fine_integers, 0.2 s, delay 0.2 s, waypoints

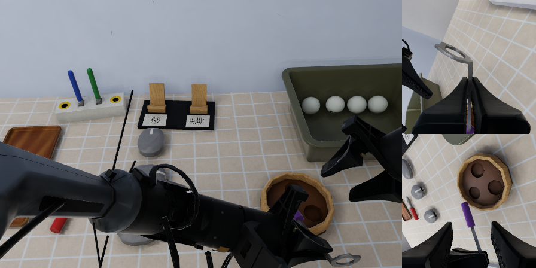R 292 -169 139, 16 52 -84, -39 -75 -54, 49. L 208 -122 102, -2 -91 -41, -44 38 -81, 4. Camera 10 27 525, 70 1 -71, -1 -100 -2
29191,-16889,13876,-25015,5802,-599,4886,20850,-12231,10188,5317,-23786,15286,409

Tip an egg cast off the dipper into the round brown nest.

30283,-15340,15610,-22321,10750,1253,4990,22825,-6363,12639,15480,-15313,13527,0
